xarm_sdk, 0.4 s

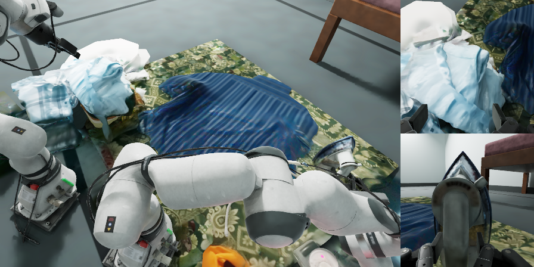R 477 -804 112, 94 33 -4, 33 -94 0, 51. L 355 284 410, 49 1 -87, -1 -100 -2, 89. Camera -140 -482 881, 57 26 -78, 41 -91 0
right.set_servo_cartesian([476.6, -804.5, 112.3, -179.9, -87.9, 19.2])
right.set_gripper_position(482)
left.set_servo_cartesian([355.3, 284.1, 409.7, -178.9, -29.4, -0.8])
left.set_gripper_position(849)

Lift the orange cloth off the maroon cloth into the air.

right.set_servo_cartesian([433.6, -819.2, 125.8, -180.3, -78.5, 18.7])
right.set_gripper_position(481)
left.set_gripper_position(850)
